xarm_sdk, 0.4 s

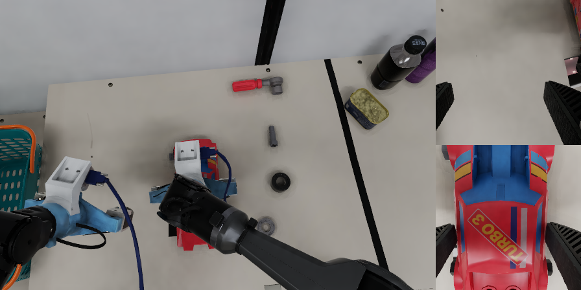R 305 -7 58, 26 -2 -96, -1 -100 2, 95. L 280 190 112, 27 -10 -96, -32 -95 0, 95. Camera 169 -44 723, 33 -3 -94, -11 -99 -1
right.set_servo_cartesian([305.1, -7.1, 58.4, 178.7, -15.1, -0.4])
right.set_gripper_position(840)
left.set_servo_cartesian([280.5, 189.8, 112.1, 179.8, -16.7, -18.7])
left.set_gripper_position(845)

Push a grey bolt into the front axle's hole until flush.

right.set_servo_cartesian([305.6, -6.5, 58.8, 178.7, -15.2, -0.4])
right.set_gripper_position(850)
left.set_servo_cartesian([280.5, 189.7, 112.2, 179.8, -16.7, -18.7])
left.set_gripper_position(850)
